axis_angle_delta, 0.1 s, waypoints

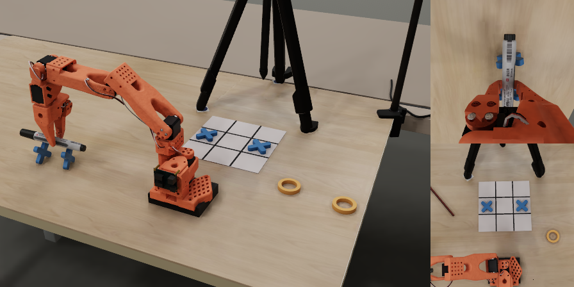R -11 277 55, 0 7 -100, -100 -9 -1, 15. Camera -677 -368 565, 78 36 -51, 42 -91 0

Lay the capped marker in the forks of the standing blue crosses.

position: 0.0 0.0 0.0; rotation: -1.00 -0.07 -0.01 0.5; gripper: 0.0
